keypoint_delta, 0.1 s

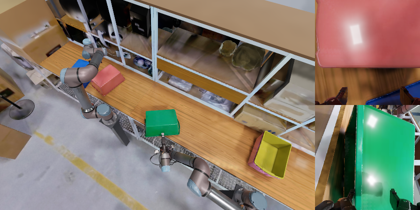R 49 1389 450, -7 -8 99, 0 -100 -8, 61. L -665 1284 1217, 0 100 -1, -68 -1 -73, 88. Camera 1479, 0 88 48, 100 0 0

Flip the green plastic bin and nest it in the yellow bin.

R500474503499504500499495499 L500500500500501500500500500
